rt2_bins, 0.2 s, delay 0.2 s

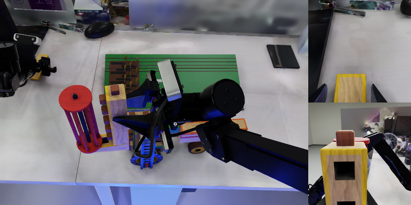R 258 63 295, -26 95 17, 96 27 0, 31. L 607 396 27, 87 -6 -48, -8 -100 -3, 46. Camera -1 -2 701, 57 1 -82, 8 -100 4

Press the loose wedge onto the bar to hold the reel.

0 128 128 128 128 128 128 255 128 128 128 128 128 128 130
